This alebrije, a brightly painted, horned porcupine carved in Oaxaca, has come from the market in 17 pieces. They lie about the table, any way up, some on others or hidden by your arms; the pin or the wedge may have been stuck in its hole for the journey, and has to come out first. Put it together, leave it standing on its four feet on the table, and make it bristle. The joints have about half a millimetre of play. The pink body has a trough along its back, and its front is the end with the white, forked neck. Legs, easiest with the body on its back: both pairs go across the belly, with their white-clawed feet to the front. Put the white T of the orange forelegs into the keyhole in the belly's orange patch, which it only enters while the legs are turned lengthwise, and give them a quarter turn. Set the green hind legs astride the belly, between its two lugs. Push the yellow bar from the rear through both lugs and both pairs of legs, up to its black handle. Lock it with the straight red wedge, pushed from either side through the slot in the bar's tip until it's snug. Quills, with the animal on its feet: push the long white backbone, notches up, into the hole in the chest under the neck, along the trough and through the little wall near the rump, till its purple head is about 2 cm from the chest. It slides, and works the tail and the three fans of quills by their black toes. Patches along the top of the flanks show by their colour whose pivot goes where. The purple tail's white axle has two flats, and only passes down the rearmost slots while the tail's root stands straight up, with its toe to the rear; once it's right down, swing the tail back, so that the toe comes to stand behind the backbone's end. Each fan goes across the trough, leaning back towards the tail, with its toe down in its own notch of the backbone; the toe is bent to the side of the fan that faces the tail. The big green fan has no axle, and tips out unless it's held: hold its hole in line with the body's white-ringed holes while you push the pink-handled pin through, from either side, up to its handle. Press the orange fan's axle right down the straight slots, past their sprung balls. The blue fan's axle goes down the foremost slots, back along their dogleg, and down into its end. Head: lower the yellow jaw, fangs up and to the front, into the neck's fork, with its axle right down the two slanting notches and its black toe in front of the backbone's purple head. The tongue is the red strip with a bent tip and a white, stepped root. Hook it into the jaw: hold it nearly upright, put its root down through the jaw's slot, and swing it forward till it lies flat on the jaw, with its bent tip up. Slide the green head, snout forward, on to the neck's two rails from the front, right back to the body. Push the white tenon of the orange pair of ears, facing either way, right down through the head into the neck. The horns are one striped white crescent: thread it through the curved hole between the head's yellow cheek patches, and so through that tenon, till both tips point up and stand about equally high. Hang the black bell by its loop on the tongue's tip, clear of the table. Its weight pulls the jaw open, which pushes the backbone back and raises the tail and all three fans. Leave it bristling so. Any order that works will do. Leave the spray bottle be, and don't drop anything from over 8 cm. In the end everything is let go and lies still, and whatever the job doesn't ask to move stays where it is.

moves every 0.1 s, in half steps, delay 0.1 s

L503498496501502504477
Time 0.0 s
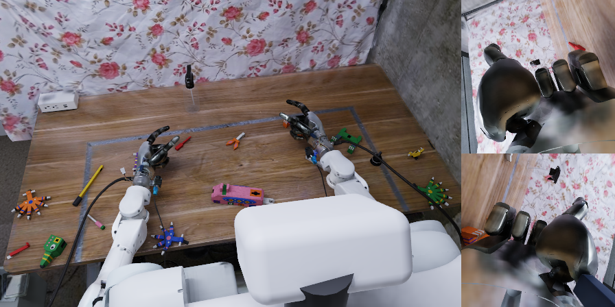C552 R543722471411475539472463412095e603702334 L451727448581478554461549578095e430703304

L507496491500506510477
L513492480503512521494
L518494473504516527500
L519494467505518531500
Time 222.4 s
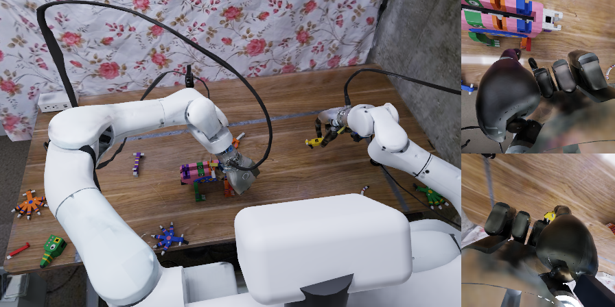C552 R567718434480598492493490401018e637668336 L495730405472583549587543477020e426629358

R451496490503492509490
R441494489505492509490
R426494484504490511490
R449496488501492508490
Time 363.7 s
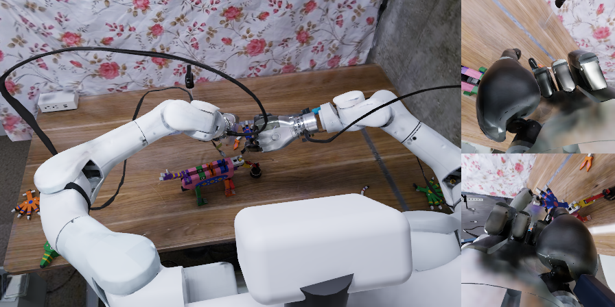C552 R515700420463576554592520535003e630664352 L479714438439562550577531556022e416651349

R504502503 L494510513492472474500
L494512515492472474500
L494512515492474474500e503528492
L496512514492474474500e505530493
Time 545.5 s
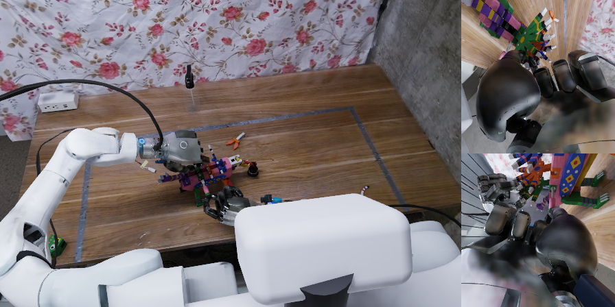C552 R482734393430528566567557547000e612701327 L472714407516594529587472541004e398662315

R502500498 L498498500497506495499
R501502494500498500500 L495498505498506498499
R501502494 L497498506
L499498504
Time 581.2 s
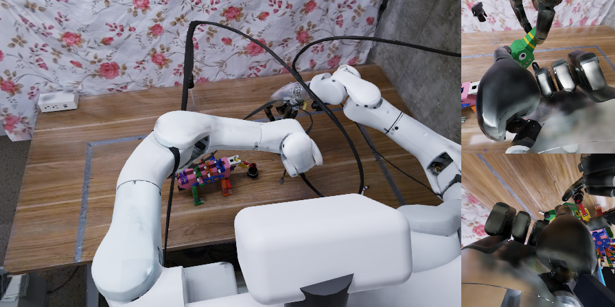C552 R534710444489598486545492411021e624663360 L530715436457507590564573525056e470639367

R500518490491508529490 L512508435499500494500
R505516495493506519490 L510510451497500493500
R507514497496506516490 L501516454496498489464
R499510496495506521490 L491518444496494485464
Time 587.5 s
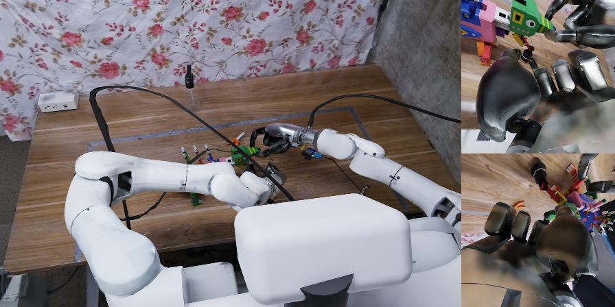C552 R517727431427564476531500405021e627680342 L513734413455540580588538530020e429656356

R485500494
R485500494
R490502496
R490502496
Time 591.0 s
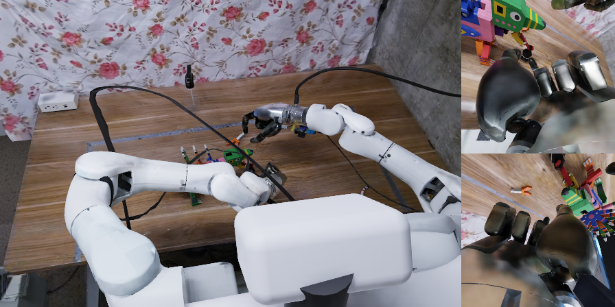C552 R513717440447583481543507410027e621675353 L513734413455540580588538530020e429656356

R479486543520484473500
R479490543520484473500
R479496543520484473500
R477500541520484473500
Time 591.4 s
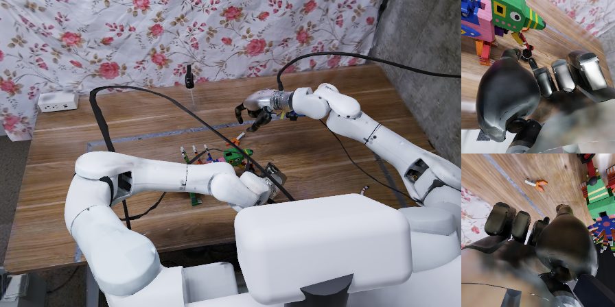C552 R509715449467594490554510416027e614671363 L513734413455540580588538530020e429656356

R479506541520486473500
R479510541520486473500
R480516539520484473500
R480518539521484471500
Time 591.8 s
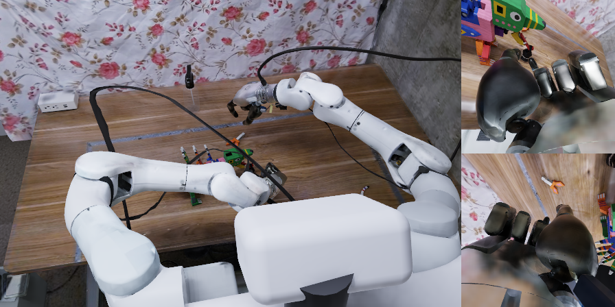C552 R506717458486599502564511424027e605667371 L513734413455540580588538530020e429656356

R481522542521486471500
R479524541520486473500
R480532539518484473500
R482534536518486474500
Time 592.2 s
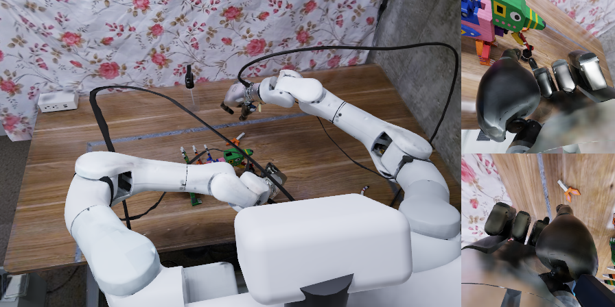C552 R503722466505599516573508432027e595663377 L513734413455540580588538530020e429656356

R488522522511492483500
R491522517508494487500
R493520519510492487500
R490522513508492487500
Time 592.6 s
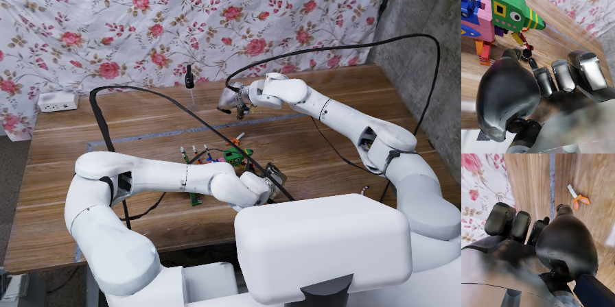C552 R501727472516595526578504437027e587661379 L513734413455540580588538530020e429656356

R492518511506496489500
R493514509505496493500
R495508505
R497508506503498496500
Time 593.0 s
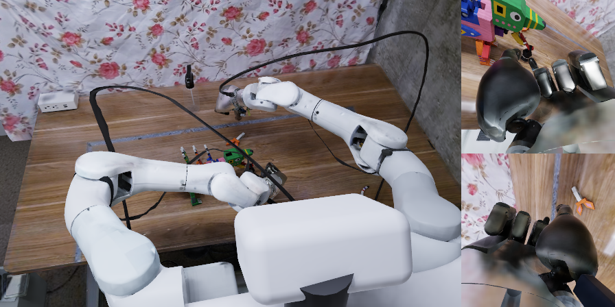C552 R500730474521593530580502440027e583660380 L513734413455540580588538530020e429656356

R495510507503498494500
R493512505503496494500
R493510505503496494500
R497506504
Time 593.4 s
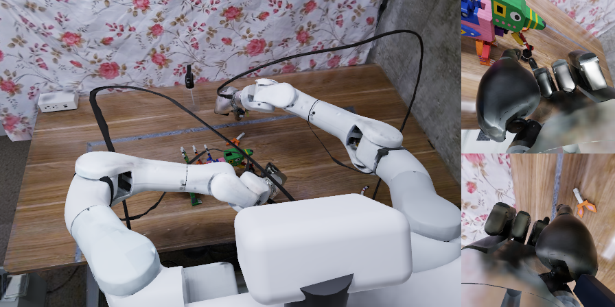C552 R500732475523592532581500441027e581660380 L513734413455540580588538530020e429656356

R496502499
hold
hold
R502512498
R508524499502502500500
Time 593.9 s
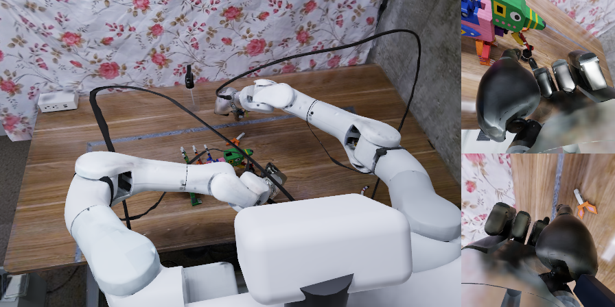C552 R499733476524591533581500442027e580660380 L513734413455540580588538530020e429656356

R521550497500506500500
R529568494498508500500
R525558494
R525554498500504500500
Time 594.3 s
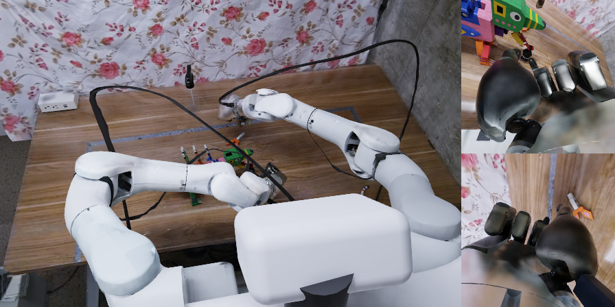C552 R503742475525591533579500439027e580664379 L513734413455540580588538530020e429656356

R522552501502506500500
R525554498500506498500
R515538496
R506526501
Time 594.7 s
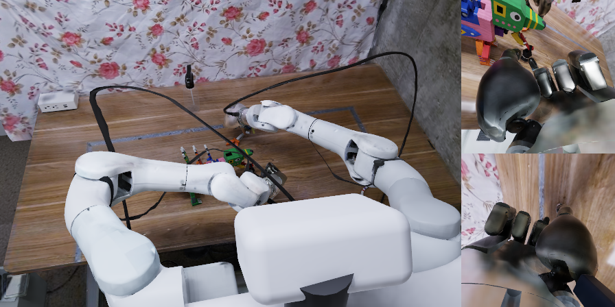C552 R507751476526591532577500436027e580668377 L513734413455540580588538530020e429656356

R505524505
R508526503
R506522501
R502514502
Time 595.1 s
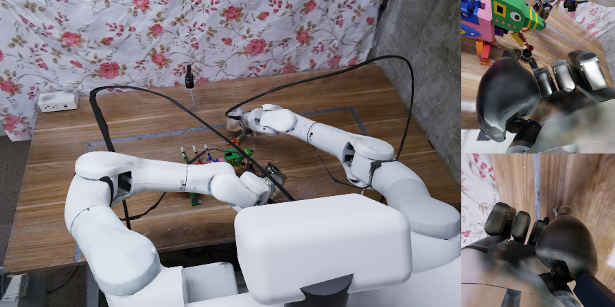C552 R509756476526591532577500436027e579669376 L513734413455540580588538530020e429656356

R502514502
R504514503
R504516503
R502512502
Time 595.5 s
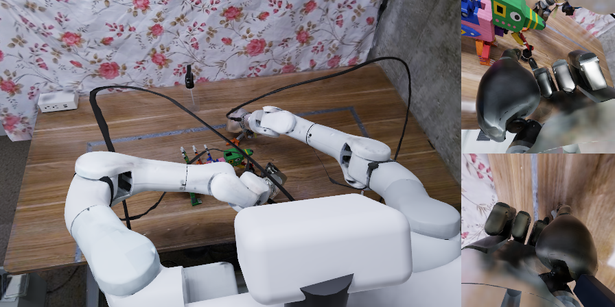C552 R509758477526591533577501436027e577670376 L513734413455540580588538530020e429656356

R500510500
R498506498498500500489
R498504498498500500489
R498502498500500500483
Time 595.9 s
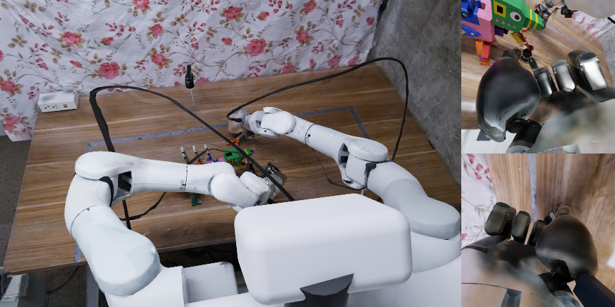C552 R510759478527591532577500436017e576670376 L513734413455540580588538530020e429656356

R498502500500500500487
hold
hold
hold
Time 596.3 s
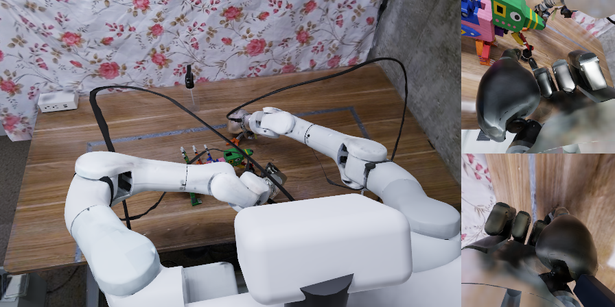C552 R510760478527591532577500436006e575670376 L513734413455540580588538530020e429656356

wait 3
R498492498 L500490490497498495500
R498484498 L501480478495496491500
R499468494495502507498 L501452470493492481500
R501452494492504513498 L498434463488490472500
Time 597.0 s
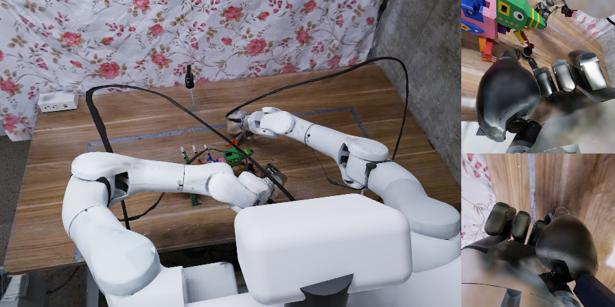C552 R509759476526592531577499436006e577669376 L513732410456545577589535531020e426655354

R498446490489504521498 L492420476489488468500
R493450481484504526498 L485416490489488468500
R498468488487504518498 L486440500493492479500
R500472486487504518498 L484440512493490481500e462488470
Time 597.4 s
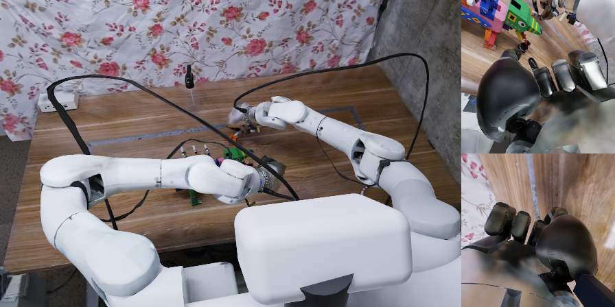C552 R508750473514597521576504435006e585668377 L513719404462561569592519534020e416651348

R496468475482504524498 L486432512488490474500e459486465
R502472486487504518498 L488444514493492479500
R502472488487504518498 L481450521493490481500
R495470479482504524498 L482442526490490476500
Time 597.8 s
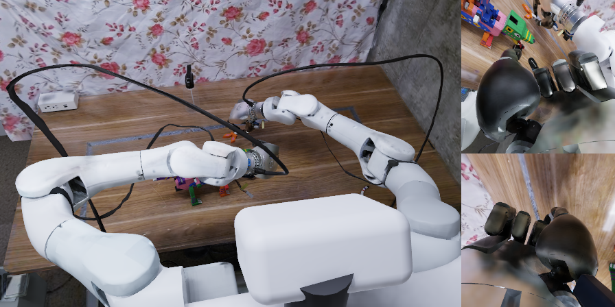C552 R507745468501599511574506433006e589667376 L511708405468572562592508538020e409647343

R500472484485504520498 L480438535495490479500
R502474486487504518498 L477442545495490481500
R499472484485504520498 L479442545491490478500
R499474484485504520498 L476438553493488479500
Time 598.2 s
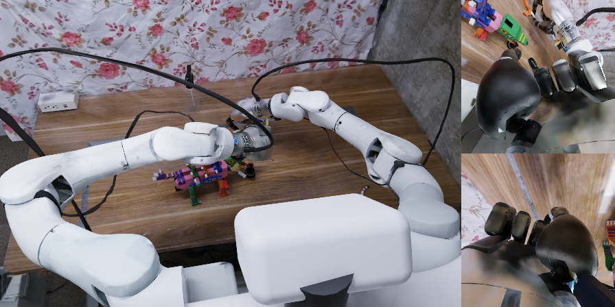C552 R505740463487599499571509431006e593668375 L509698410477581555590496543020e405643339

R500472484485506520498 L475444557493490481500
R503472482485506520498 L477448559493492483500
R501474482485504518498 L477450559494492485500e501498504
R497470477482504524498 L482460550496494487500e505504507
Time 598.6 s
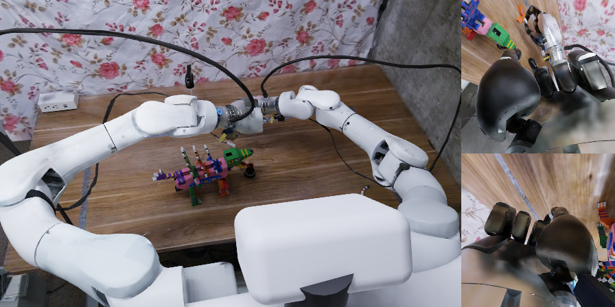C552 R504735459473595489568511428006e596669374 L504688421485587548586487550020e404640338

R498464473479506529498 L492474537496496489500
R502464474477506529498 L497492518497498495500
R500464472477506529498 L501494506
R496462471477506531498 L504496499
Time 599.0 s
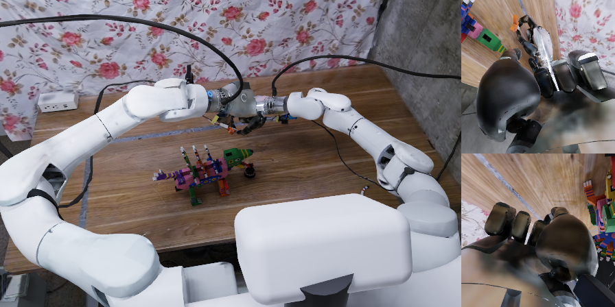C552 R502727453454585476564513424006e599671371 L502684427489588545583483553020e404640339

R499466469475506531498 L502496498
R497468469477504529498 L502496498
R500472476480504523498 L502496500
R503480482485504518498 L502496500
